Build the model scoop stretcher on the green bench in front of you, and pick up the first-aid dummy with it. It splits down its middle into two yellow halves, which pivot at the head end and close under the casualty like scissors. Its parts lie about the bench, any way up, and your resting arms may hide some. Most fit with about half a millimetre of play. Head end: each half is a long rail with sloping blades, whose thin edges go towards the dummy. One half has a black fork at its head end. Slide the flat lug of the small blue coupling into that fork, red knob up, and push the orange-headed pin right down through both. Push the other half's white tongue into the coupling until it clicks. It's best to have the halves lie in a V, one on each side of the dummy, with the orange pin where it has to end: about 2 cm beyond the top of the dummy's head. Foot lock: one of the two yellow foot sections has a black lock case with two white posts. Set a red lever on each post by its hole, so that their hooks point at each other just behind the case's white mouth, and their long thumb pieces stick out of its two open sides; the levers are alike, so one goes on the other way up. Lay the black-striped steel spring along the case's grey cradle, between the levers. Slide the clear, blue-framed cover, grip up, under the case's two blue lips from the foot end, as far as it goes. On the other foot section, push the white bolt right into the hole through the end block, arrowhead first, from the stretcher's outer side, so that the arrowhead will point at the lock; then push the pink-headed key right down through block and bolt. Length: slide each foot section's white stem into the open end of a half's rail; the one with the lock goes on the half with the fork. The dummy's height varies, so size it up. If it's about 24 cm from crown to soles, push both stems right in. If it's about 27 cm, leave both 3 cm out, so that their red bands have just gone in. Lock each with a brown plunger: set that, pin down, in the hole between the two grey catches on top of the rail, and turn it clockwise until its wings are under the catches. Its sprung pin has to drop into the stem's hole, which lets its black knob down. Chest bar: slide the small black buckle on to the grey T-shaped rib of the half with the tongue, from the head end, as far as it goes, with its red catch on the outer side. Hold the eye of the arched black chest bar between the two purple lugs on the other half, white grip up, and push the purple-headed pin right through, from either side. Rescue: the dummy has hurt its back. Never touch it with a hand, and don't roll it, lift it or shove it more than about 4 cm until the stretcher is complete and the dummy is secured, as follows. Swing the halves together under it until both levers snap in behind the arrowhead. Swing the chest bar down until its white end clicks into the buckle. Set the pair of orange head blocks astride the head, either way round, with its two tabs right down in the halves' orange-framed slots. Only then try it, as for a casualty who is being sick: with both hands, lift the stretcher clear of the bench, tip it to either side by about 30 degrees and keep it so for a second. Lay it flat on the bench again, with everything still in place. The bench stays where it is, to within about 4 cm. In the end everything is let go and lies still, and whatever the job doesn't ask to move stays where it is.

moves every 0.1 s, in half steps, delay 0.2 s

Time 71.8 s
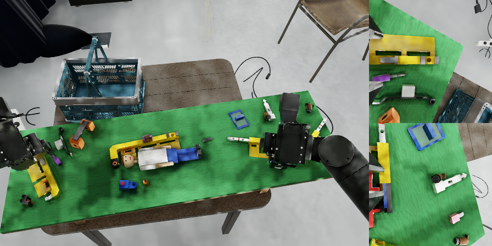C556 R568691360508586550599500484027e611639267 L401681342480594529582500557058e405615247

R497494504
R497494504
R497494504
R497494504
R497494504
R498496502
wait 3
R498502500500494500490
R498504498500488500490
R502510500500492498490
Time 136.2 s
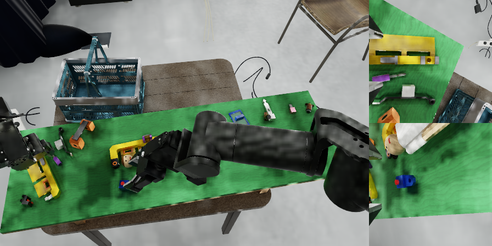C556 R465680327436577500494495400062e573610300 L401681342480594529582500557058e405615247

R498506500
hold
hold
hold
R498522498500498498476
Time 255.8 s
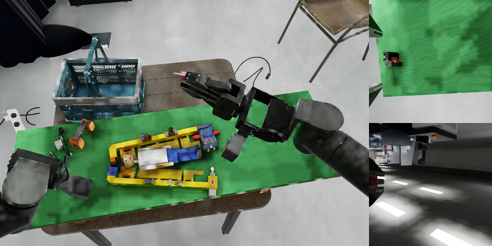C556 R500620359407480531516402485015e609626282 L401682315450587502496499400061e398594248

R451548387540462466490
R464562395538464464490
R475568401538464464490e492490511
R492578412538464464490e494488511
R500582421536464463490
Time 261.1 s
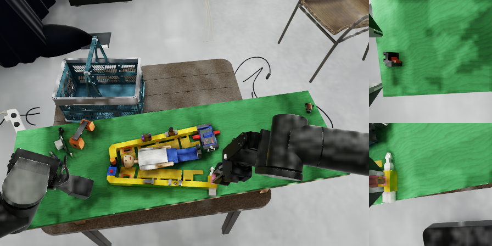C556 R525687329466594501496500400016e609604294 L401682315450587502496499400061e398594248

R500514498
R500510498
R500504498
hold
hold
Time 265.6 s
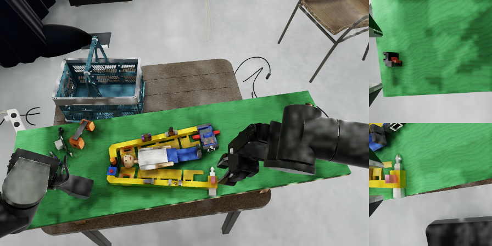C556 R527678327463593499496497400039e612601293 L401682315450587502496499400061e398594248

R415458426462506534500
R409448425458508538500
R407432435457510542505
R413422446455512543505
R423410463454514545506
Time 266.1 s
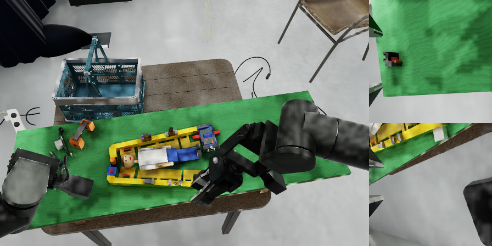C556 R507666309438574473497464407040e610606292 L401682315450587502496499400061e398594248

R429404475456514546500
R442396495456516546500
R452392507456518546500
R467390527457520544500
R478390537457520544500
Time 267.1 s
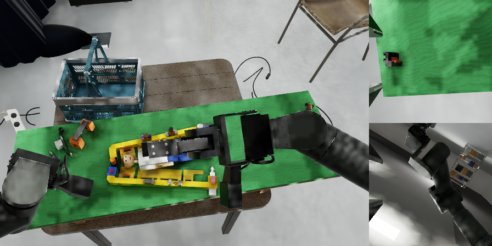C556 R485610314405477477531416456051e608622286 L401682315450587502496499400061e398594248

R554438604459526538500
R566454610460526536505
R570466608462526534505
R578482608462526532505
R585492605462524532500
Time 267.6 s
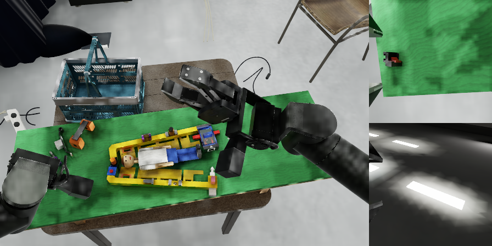C556 R499592341419443513554419478055e607628282 L401682315450587502496499400061e398594248

R589508603462524532500e491530478
R591516602465526531500e487530480
R596530596463524529500
R599538591463524529500
R600550583465524527500
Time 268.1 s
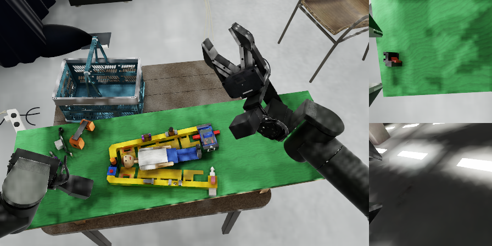C556 R521590368445433549573432489059e606634277 L401682315450587502496499400061e398594248

R599556577465524527500
R600566571465524527500
R599572562465522527500
R599584554466522525500
R598588548466522525500
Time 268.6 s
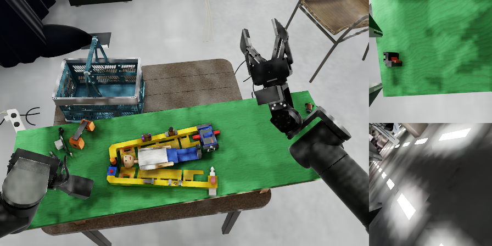C556 R547603388474443578586450492059e605638273 L401682315450587502496499400061e398594248

R595596539464520525500
R594598531466520525500
R592604521466520525500e488524474
R589610514466520525500e486524475
R584616505466520525500
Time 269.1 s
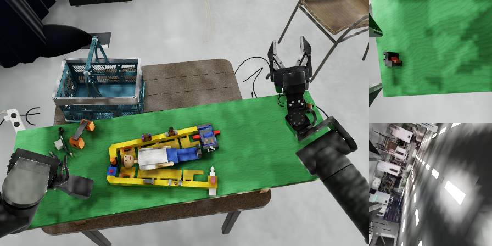C556 R571626399500467594594468488059e604642269 L401682315450587502496499400061e398594248

R581618499466520525500
R575620488466518525500
R572620479466518525500
R564622470466518525500
R557624462465518527500
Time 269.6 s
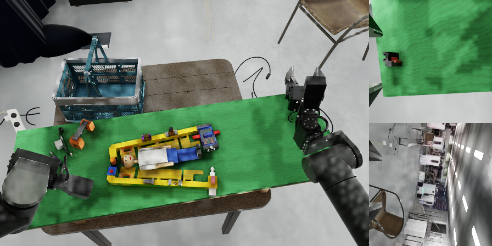C556 R591654400521499598597486480059e602646263 L401682315450587502496499400061e398594248

R547612459468516523500
R539600458473516520500
R529572472481510515500
R520552487488506510500
R513524496493504503500
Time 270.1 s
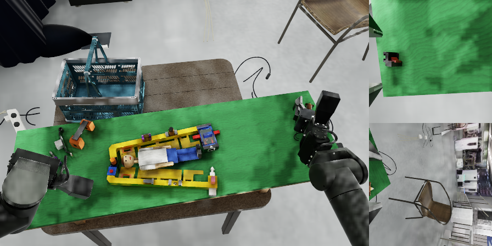C556 R603681391531530590595499468059e601649258 L401682315450587502496499400061e398594248

R502508498
hold
hold
hold
R505516509500500500481
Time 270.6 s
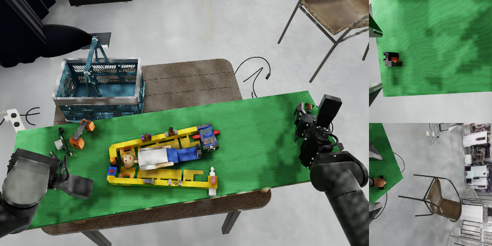C556 R605686390532534588594500466059e600649259 L401682315450587502496499400061e398594248

R507532517500500500481
R508538524500500500487
R510530528
R508518526
R505510521
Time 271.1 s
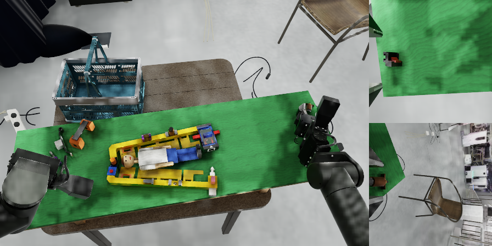C556 R607691394532534588594501466041e598648262 L401682315450587502496499400061e398594248

R500504512500500500460
R499502504500500500460
R498502502500500500471
R498502500500500500486
R498502500498500500486
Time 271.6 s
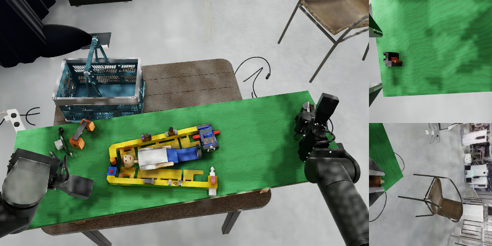C556 R608693397532534588594501465015e595646267 L401682315450587502496499400061e398594248

R500502500498500498486
R500502500
hold
hold
hold
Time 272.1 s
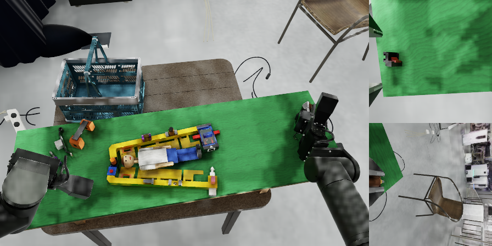C556 R608693397533534588594501465015e595646267 L401682315450587502496499400061e398594248

R500476498
R500450498
R497412504504498501490
R493392505504496499490
R466382523511488492490
R441384539518482487490
R421390548523476483490
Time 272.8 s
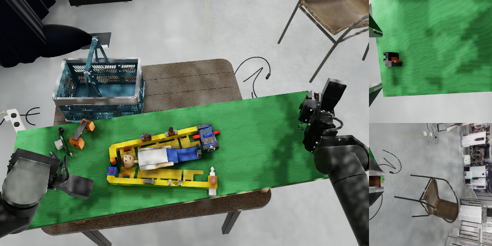C556 R606676398531533589594500467015e600645266 L401682315450587502496499400061e398594248

R419390552525474482490
R412396543526474480490
R406400534526474480490
R397406522523474481490
R394404518523474481490
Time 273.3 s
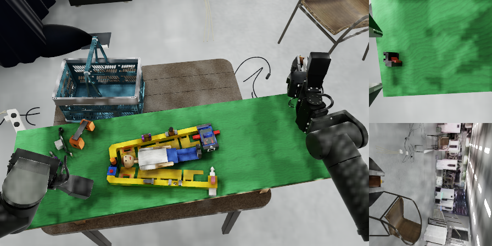C556 R587649409515510598598489486015e600641272 L401682315450587502496499400061e398594248

R391406509526474480490
R390406505526474480490
R389408500526470480490
R389402498528468478490
R390414489526472478490
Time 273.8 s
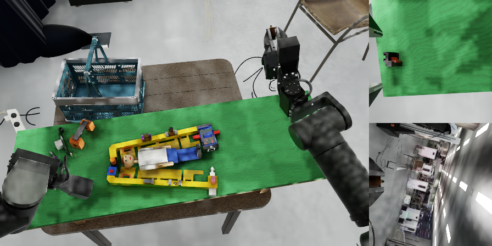C556 R560626412492488599596472505015e598637278 L401682315450587502496499400061e398594248

R390422478526474478490
R382430465526472478490
R381432459526472478490
R380438451524472477490
R379442444524472477490e477488517
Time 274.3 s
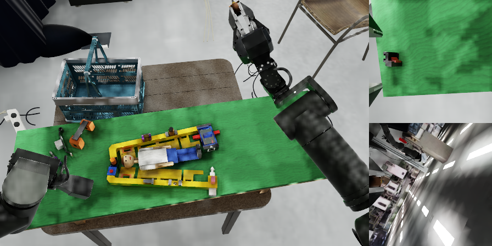C556 R531606407463470588585450518015e595632285 L401682315450587502496499400061e398594248

R381450434526470476490e479490515
R384456429528470474490
R389464422531468471490
R390468416534466467490
R396484413532468467490
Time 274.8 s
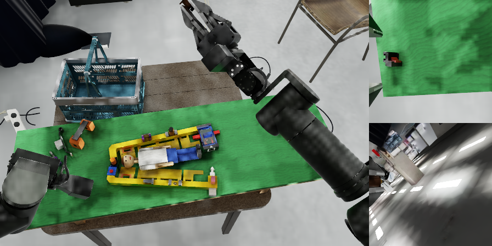C556 R501593391435463567565428523016e591628289 L401682315450587502496499400061e398594248

R401494409529470468490
R402508401527470468490
R403512395529470468490
R414526393532470467490
R420536390532470465490
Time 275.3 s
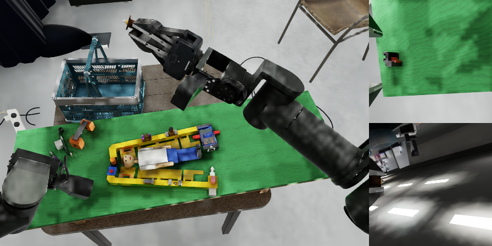C556 R475592368411472536535407514016e588621294 L401682315450587502496499400061e398594248

R434552392532470463490e486484510
R444560392533468461490e484484510
R467576404535470459490
R484584410537468457490
R495598416538470455490
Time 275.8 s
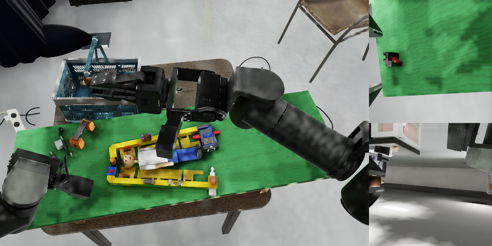C556 R458605340400499506500400490016e585616297 L401682315450587502496499400061e398594248

R498602421540472454490
R509608429540472454490
R522608441540472454490
R546608463540474454490
R566604480540474454490
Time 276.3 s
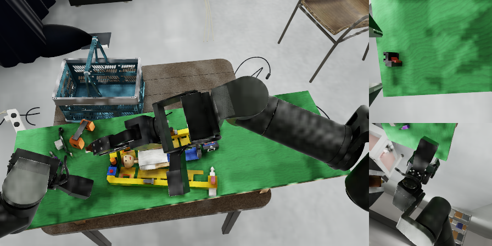C556 R458632320410541487469417453016e584610300 L401682315450587502496499400061e398594248

R577602498540476454490
R579598502540478454490
R583588513542478452490
R590582522542478452490
R591566537539482458490e504488503
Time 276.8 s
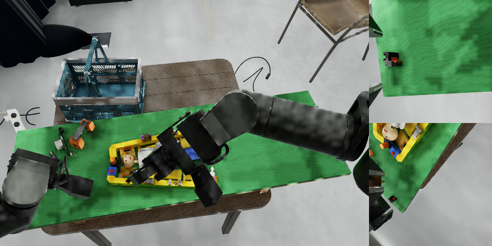C556 R476660318438578493456458421016e585603302 L401682315450587502496499400061e398594248

R594558543534482463490e510494500
R567558535523488473490
R542562519515494482490
R515560504507496493490
R505556495
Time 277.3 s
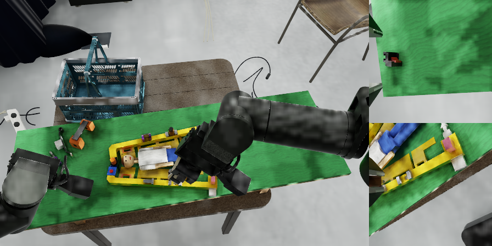C556 R497677327466593512460497408016e585600302 L401682315450587502496499400061e398594248

R501532494
R501514496
hold
hold
hold
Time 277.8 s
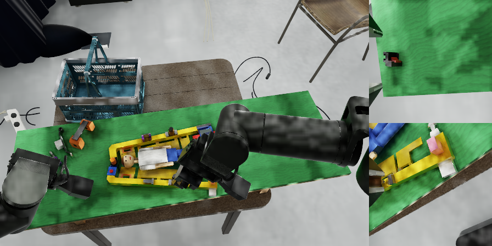C556 R498685327468594513462500408016e585604301 L401682315450587502496499400061e398594248

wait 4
R500502498
R501506496
R500510498
R500514498
R500512498
R500514498
R500514500
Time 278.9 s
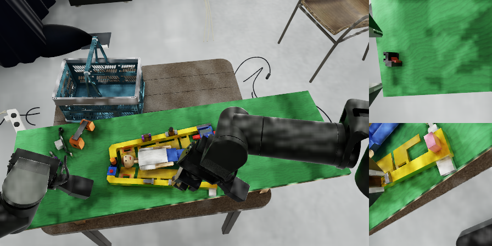C556 R498687327468594513462500408016e585605301 L401682315450587502496499400061e398594248

R500510498
R500504498
hold
hold
hold
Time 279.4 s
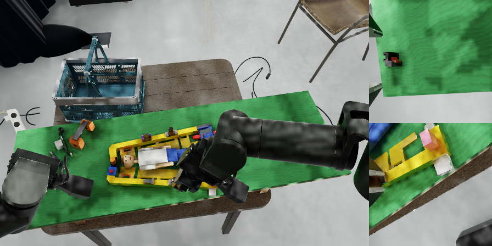C556 R498689327468594513462500408016e584606301 L401682315450587502496499400061e398594248

R500502498500516500490
R499502496500532500490
R499502496498538502490
R499502496498538502490
R499502496498538500490
R499502496500538500490
R499502496500536500490
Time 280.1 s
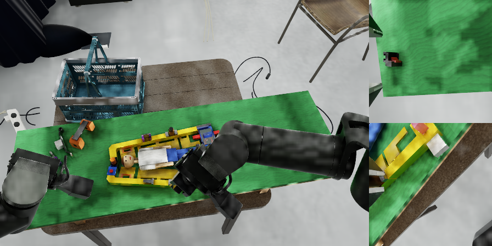C556 R497689327473594522437500422016e585612299 L401682315450587502496499400061e398594248

R499502496498536502490
R499502496498538502490
R499502496500538500490
R497502495500538500490
R497502495498538500490
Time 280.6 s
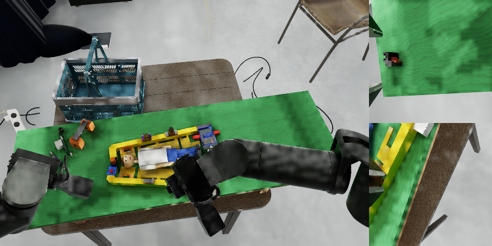C556 R497689326481594530414499448016e585619295 L401682315450587502496499400061e398594248

R497502495498538500490
R496502497498536500490
R498502498498536500490
R498502498500538500490
R498502498500538500490
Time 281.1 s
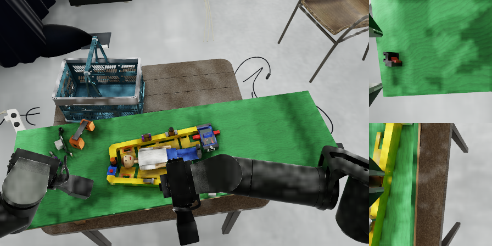C556 R496689326493594534402500480016e582626292 L401682315450587502496499400061e398594248

R496502497498538500490
R498502498498522500490
hold
hold
hold
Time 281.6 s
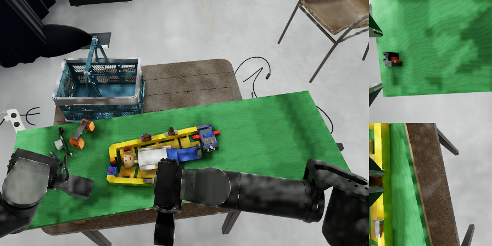C556 R495689326502594535400500507016e578631288 L401682315450587502496499400061e398594248

R502502498500500500525
R502502498500500500525
R502500500500500500521
R499496504500500500506
R499496504
R499496504
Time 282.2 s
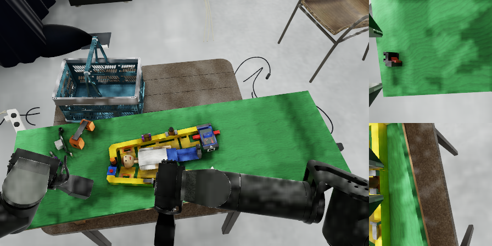C556 R495690326502594534400500507039e578632288 L401682315450587502496499400061e398594248

R499496504
R498484500
R498474498
R497462493
R499454494
R499448494e509472520
R501448494e510466524
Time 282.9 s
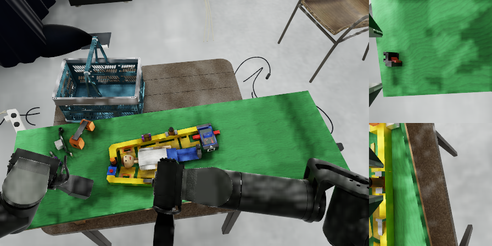C556 R495685324503594534400500507039e578630289 L401682315450587502496499400061e398594248

R502466500
R500488502
hold
hold
L496520501500502500487
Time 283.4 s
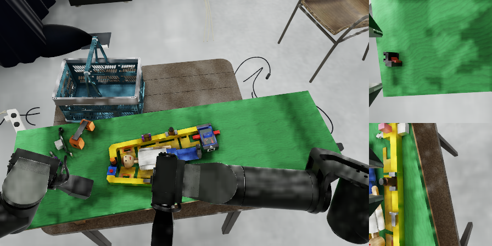C556 R495678323502594534400500507039e579626292 L401682315450587502496499400061e398594248

L492540501500504500487
L488550498500504500490
L484548497
L486536498
L488526498
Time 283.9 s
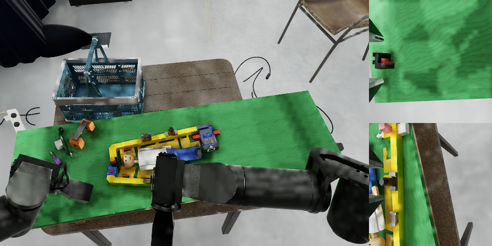C556 R495678323502594534400500507039e579626292 L398689315450587504493500400049e399596248

L496514501498500500460
L500506500498500500460
L502500500500502500463
L500500500500500500476
L500500500500500500476
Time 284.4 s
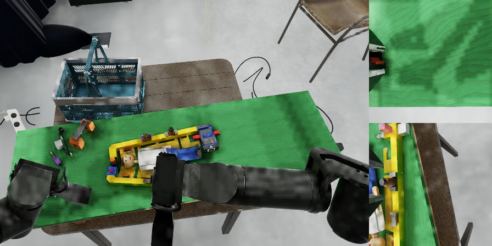C556 R495678323502594534400500507039e579626292 L396694315450587503493499400025e400598249

L500500500500500500476
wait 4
R504490499497508506500 L508488501499500494490
R509482497494514509500 L514474502500500488490
R516482499487528516500 L533466509500498472490
R524488502480540521500e529500497 L549470512499498457490
R536494506476550525500e541500494 L573472522500498447490
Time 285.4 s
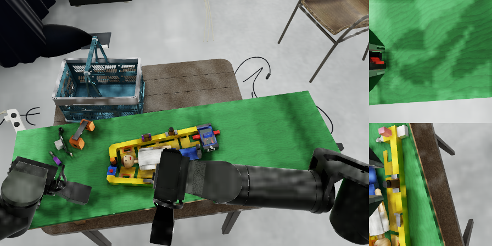C556 R497675323501595531401496515039e581627291 L400692315457590502493499400025e399597247

R543494513478552525500 L589474524499496441490
R547500512477552527500 L603478527498498439490
R549504510475554528500 L605484525498498439490
R549504510475554528500e551512474 L614488524498498439490
R549504510475554528500e550508476 L616490525498498439490
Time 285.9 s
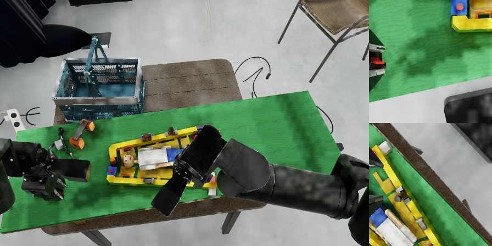C556 R506674326489599513421483559039e591629287 L422686319506600499494499400025e397596245

R552504514477554527500 L616494525498498439490
R551506512476554526500 L614498522498498439490
R547508512476554526500 L608502519496498439490
R543508513476554526500 L603506516496498439490
R535510510477550527500 L583514513494498446490
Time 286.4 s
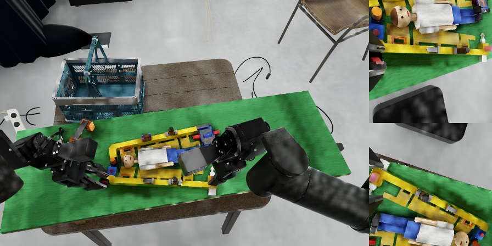C556 R519675329468595502462486592039e602634279 L452682326559581498495501400025e402605250

R529512509480546525500 L565520508495500453490
R514514502485534518500 L542526505497500469490
R504516503490522513500 L524532502497498481490
R498510500495510507500 L510518502499498492490
R502506500 L504508501
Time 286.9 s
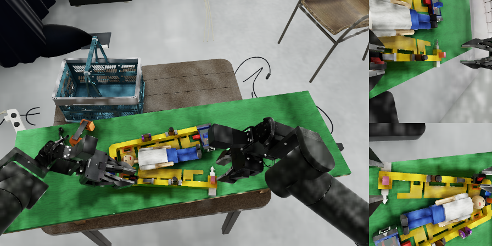C556 R526677331451587502501499600039e604641270 L469685328585552496495500400025e414619256

hold
hold
hold
R494520499
R490540498
R485550496
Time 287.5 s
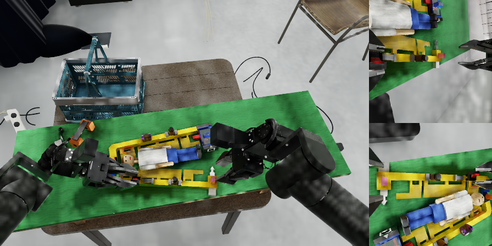C556 R526679331449586502504500600039e603642268 L470687328586550496496500400025e417622256

R481548495
R483536495
R486528498
R494514501500500498461
R498506500500500498461
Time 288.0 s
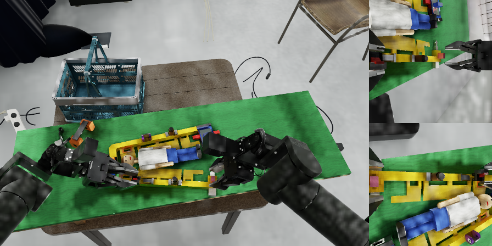C556 R522688331449586502504500600039e600645266 L470687328587550496496500400025e417622256

R500502500500500500473
R500500500500500500485
R500500500500500500485
R500500500500500500485
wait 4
L502506500
L504510503
L508510501
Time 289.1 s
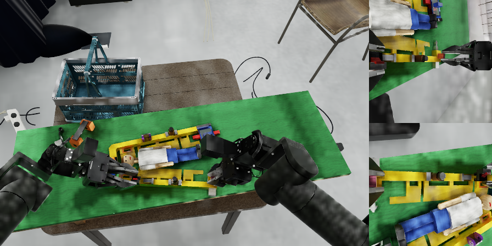C556 R521690331449586502504500600015e599646266 L470687329587550496496500400025e417622256

L510504500
L512502498
L512502498
L512502498
L514502498
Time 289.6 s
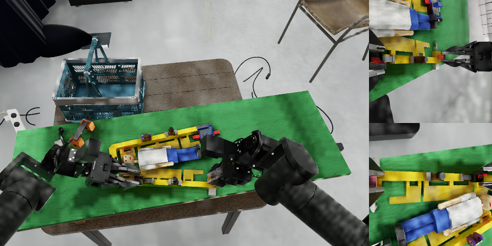C556 R521690331449586502504500600015e599646266 L471688329587550497496500400025e418623257

L512500498
L509500497
hold
hold
hold
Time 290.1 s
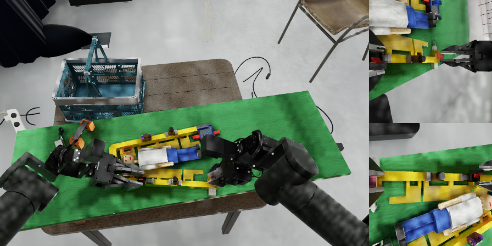C556 R521690331449586502504500600015e599646266 L474688329587550497496500400025e418623257

hold
L506500499
L512500500
L514500500
L512500500
L514500498
L514500498
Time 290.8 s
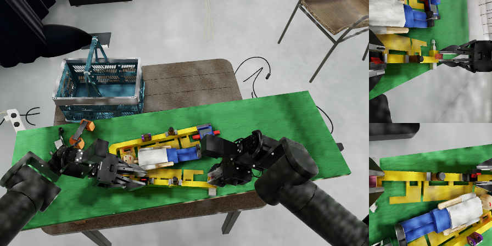C556 R521690331449586502504500600015e599646266 L476688329587550497496500400025e418622257

L510500500
L504500501
L504500501
L504500499
L504500499
L504500501
L504500501
L504500499
L504500499
L504500499
L504500499
L504500499
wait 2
L504500501500500500514
L502500500500500500514
L502500500500500500512
